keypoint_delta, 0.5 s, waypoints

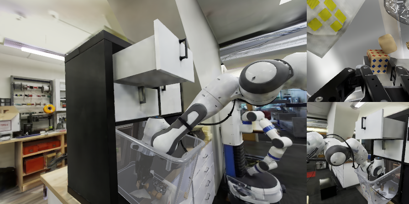R -91 370 643, -30 95 10, 55 26 -80, 29. Camera 398, 0 -5 100, 100 6 0

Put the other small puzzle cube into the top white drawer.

R512469492514506477482491524
